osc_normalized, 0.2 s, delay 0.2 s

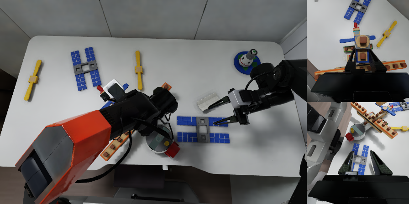R 330 -159 155, -24 77 -59, 96 28 -3, 45. L 357 143 131, 49 50 -71, 74 -67 4, 31. Camera 178 23 690, 32 2 -95, 8 -100 0

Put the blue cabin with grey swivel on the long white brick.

[0.000, 0.000, 0.000, 0.000, 0.000, 0.000, 0.06, -0.005, -0.001, -0.063, 0.004, -0.010, -0.012, 1.00]
